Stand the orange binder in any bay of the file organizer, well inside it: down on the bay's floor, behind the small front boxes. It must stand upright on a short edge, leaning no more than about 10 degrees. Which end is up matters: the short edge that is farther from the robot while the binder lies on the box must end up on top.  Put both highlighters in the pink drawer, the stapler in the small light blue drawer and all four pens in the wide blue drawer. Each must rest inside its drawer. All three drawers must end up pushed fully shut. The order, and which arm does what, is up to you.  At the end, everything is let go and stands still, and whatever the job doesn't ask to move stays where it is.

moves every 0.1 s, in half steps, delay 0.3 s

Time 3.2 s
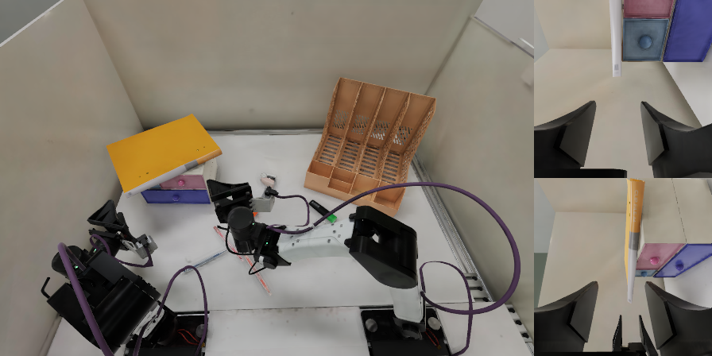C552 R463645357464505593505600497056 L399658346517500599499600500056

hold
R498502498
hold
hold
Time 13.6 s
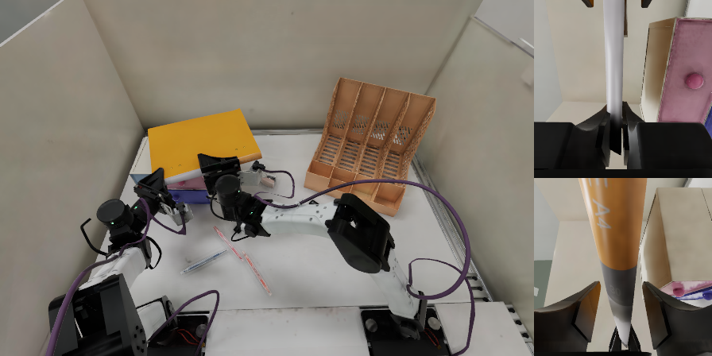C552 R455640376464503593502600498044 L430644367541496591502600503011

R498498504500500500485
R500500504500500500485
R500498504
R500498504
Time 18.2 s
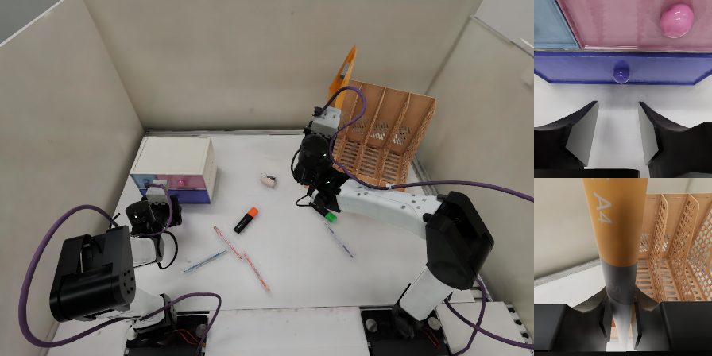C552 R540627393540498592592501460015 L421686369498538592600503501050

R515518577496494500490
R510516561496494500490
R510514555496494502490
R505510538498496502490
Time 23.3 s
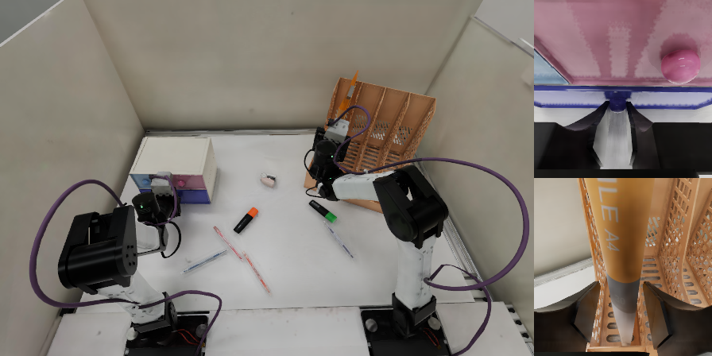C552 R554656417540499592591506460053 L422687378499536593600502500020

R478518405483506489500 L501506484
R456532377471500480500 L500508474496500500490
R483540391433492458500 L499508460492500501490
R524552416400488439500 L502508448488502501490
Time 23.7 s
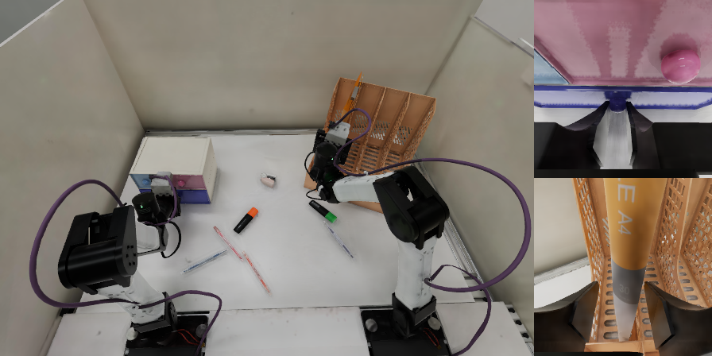C552 R555657414542500591591505458054 L422687378499536593600502500020

R599530445380492438500 L504510440486502501490
R648506460370496445500 L502510440486502501490
R679472444371502461500 L502512440486502501490
R703440418374508474500 L502512440484502501490
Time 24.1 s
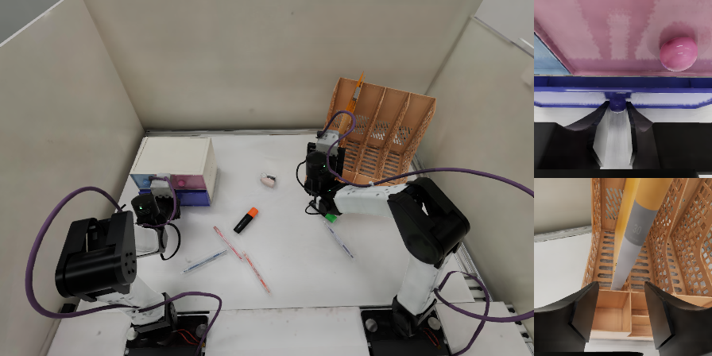C552 R550659400538514591592484464054 L422687375499538592600502500020

R703416390387512486500 L502514440484502499490
R698398368399516495500 L500516440482504499490
R670398378424518501500 L500520438482504499490
R641412394444516502500 L502522436482502499490
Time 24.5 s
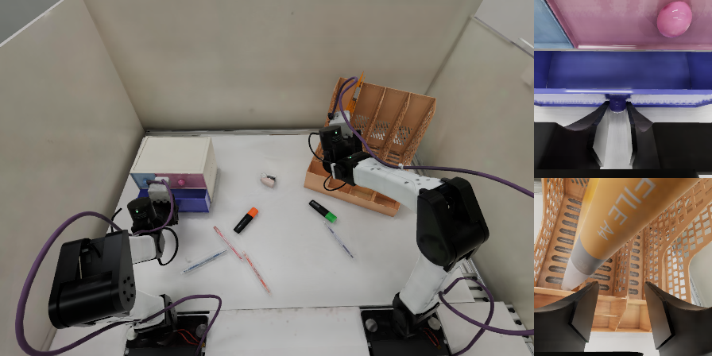C552 R564656402543537582587461471054 L422686369498543590600503501020

R581448422464510500500 L502524434480502499490
R525484452478502498500 L504526434480502499490
R496508470482496497500 L502526434478502499490
R495506480488496497500 L504528434478502499490
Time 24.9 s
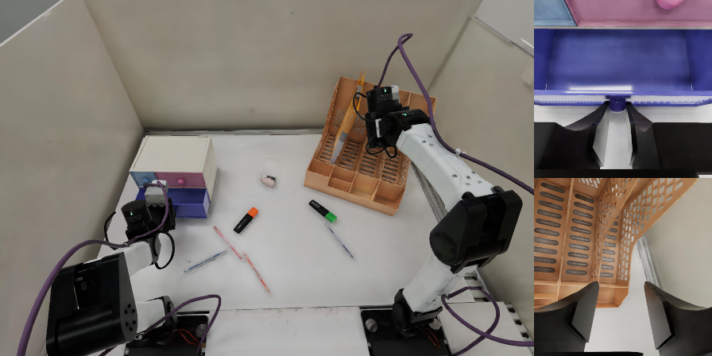C552 R593636394551557564585456471054 L422685362499548588600503500020

R495504482488496497500 L504528434476502500490
R495502482490496497500 L502528434476502500490
R495502482490498497500 L502530446480502499490
R497502482490498497500 L501526462484502499490
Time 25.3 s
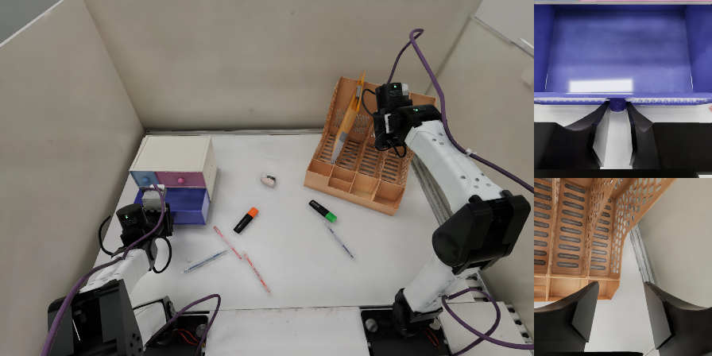C552 R595635392551560561585455473054 L422684356499553585600503499020

R497502484490498497500 L502524476490502499490
R497498488494498496500 L503520484492502499490
R500496494 L501516488
L501514490
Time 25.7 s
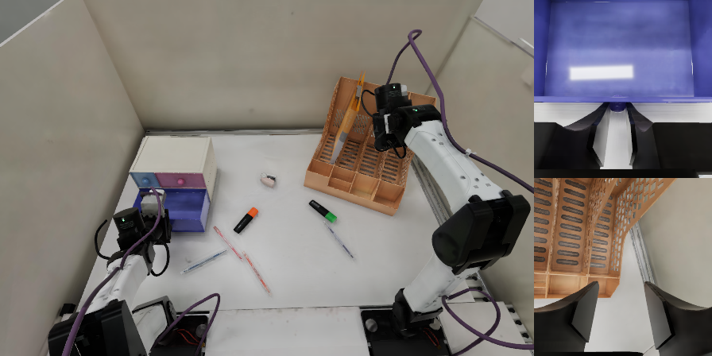C552 R594636390551561560585454474054 L422685350499559581600503499020

L501512492
R502496502 L502510494
R502498502 L502508494
L502506496
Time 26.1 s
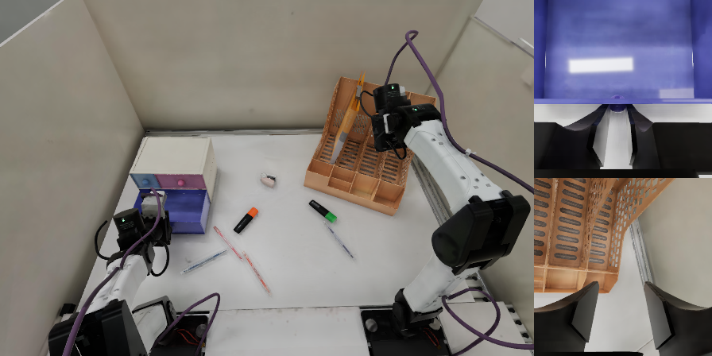C552 R594636389551563559585453477054 L422686349499560580600503499020

L502504498
hold
hold
L507512487494502496521
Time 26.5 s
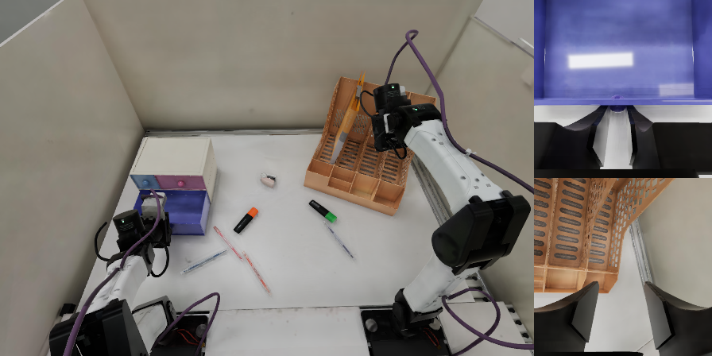C552 R594636389551563559585453477054 L422687348499561579600503498020

L514524477488504495521
L522532436474506494519
L525538402461510493500
L526526386460516499500
L532518386460522501500
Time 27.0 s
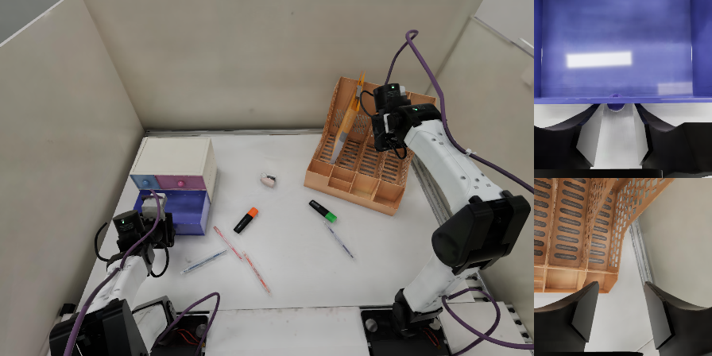C552 R594636389551562559585453477054 L422689347501563578600502497039

L539514399462530505500
L540506413464534508500
L543494423459548515500
L549484425455560519500
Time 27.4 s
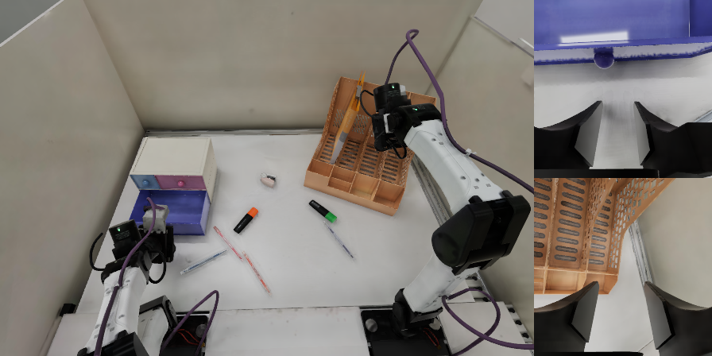C552 R594635390551562560585453476054 L425691334505573569600501492040

L550478442452572525500
L543478455450574531500
L543482477452576537500
L542482493457578541500
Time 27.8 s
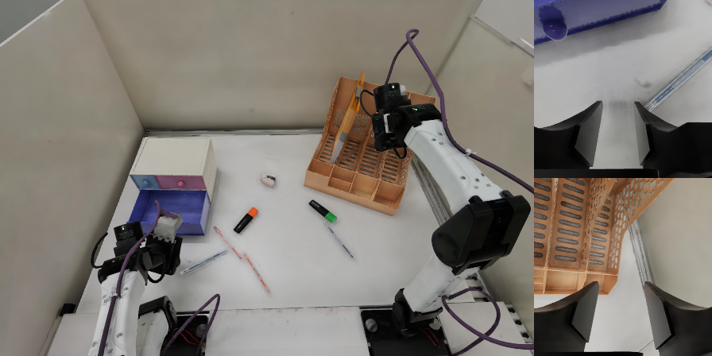C552 R594635390551562560585453476054 L433690325515582555595504468040

L543486507463574541500
L543486517469570538500
L535490516476556532500
L529488514484544523500
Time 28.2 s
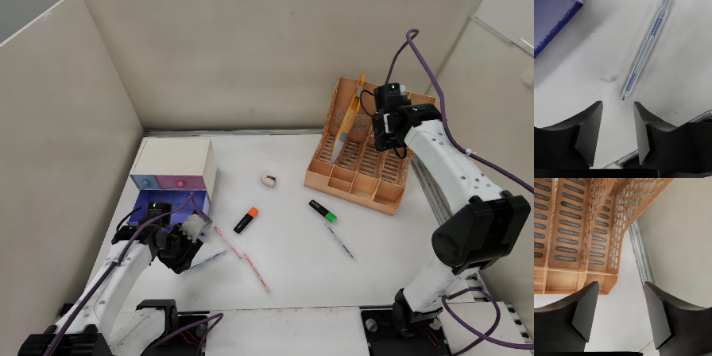C552 R594635390551562560585453476054 L444688323521594527572503431040

L512488505491524517500
L502488502495512512500
L494488498497504510500
L494488496497504508500
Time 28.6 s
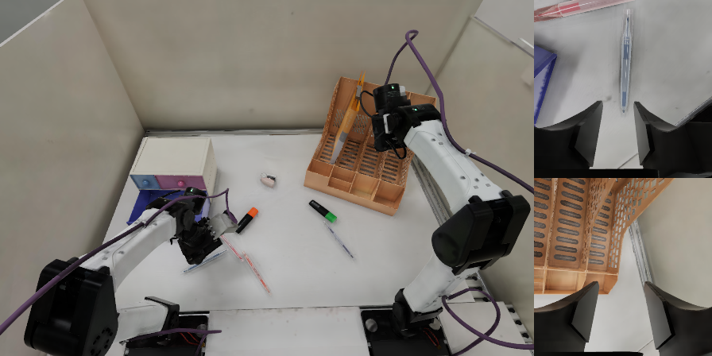C552 R594636389551562559585453476054 L453689327517598510549501413040

L494488496497504508500
L494488494497504508500
L492488495497504508500
L494488496497504508500
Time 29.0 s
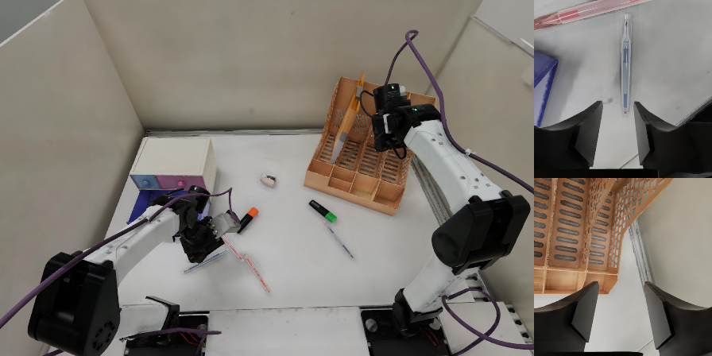C552 R594636389551562559585453476054 L453689327516598509547501412040

L494490496499504508500
L494496496498502506500
L494500494
L496500498
hold
